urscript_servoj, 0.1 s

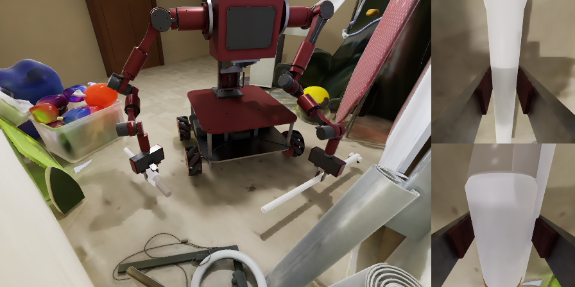R joints 91 -52 -96 -81 39 81 -34, 268 -549 123, 0 1 -100, 54 -84 -1, 56. L joints -111 -119 68 -60 36 74 -106, 498 300 105, 0 0 -100, 95 30 0, 26. Torso joints 128. Base. Camera 1133 -442 873, -80 22 -56, 26 96 0
servoj([1.5939, -0.9041, -1.6812, -1.4168, 0.6811, 1.4096, -0.5850]) # right
rq_move(100) # right
servoj([-1.9330, -2.0846, 1.1832, -1.0388, 0.6211, 1.2908, -1.8423]) # left
rq_move(183) # left
set_torso([0.128])
set_base([0.000, 0.000, 0.0000])

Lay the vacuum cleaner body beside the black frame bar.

rq_move(212) # right
rq_move(255) # left
set_base([0.007, -0.001, 0.0191])
